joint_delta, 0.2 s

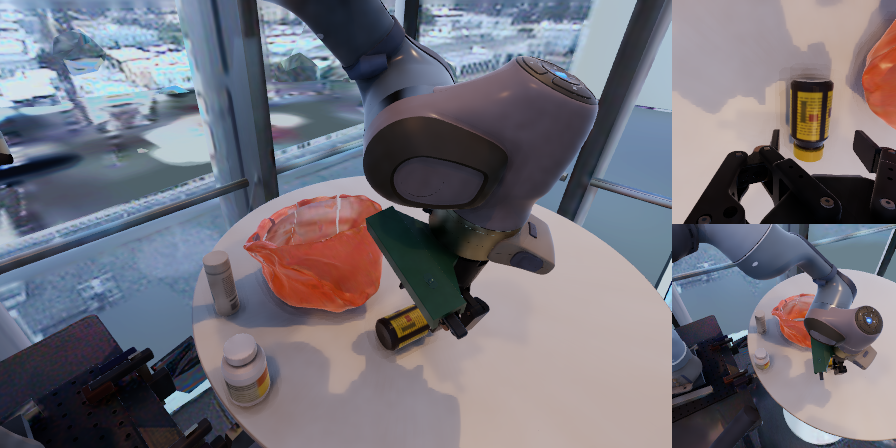R joints -19 22 -13 -118 27 132 -30, 513 -253 84, 10 28 -95, 33 89 30, 75. Camera 163 -406 454, 63 57 -53, 67 -74 -2

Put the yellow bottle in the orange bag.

R501514505503507510495500
